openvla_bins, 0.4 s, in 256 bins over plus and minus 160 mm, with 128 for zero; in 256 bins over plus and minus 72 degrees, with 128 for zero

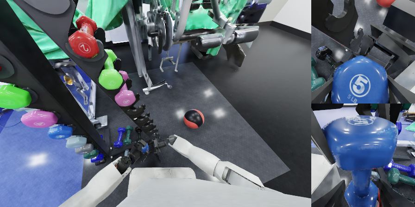R -64 360 778, -94 34 4, -26 -79 56, 51. L -86 329 724, 41 -2 91, 79 51 -34, 69. Base. Camera 1168, 0 -57 -82

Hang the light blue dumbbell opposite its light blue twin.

115 132 131 128 129 128 147 128 128 128 128 128 128 80 128 128 128
